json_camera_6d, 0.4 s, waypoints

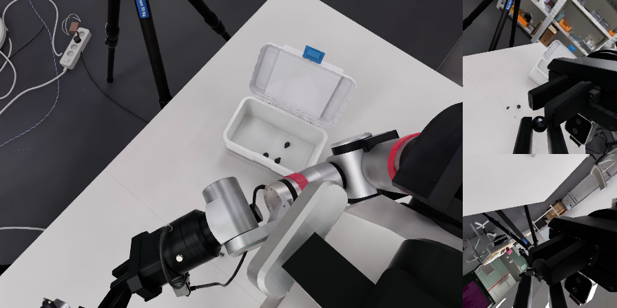R -203 224 607, -85 49 18, 15 57 -81, 16. L -200 254 620, 36 -75 56, 79 -8 -61, 14. Camera 940, 0 -31 -95
{"right": {"position": [-0.203, 0.224, 0.607], "rotation": [0.502, 0.662, 0.557, 0.152, 0.566, -0.810], "gripper": 0.016}, "left": {"position": [-0.200, 0.254, 0.620], "rotation": [-0.502, -0.661, -0.558, 0.786, -0.078, -0.614], "gripper": 0.014}}

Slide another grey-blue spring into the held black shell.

{"right": {"position": [-0.204, 0.211, 0.605], "rotation": [0.501, 0.663, 0.556, 0.151, 0.566, -0.810], "gripper": 0.018}, "left": {"position": [-0.200, 0.254, 0.620], "rotation": [-0.502, -0.661, -0.557, 0.785, -0.078, -0.615], "gripper": 0.000}}
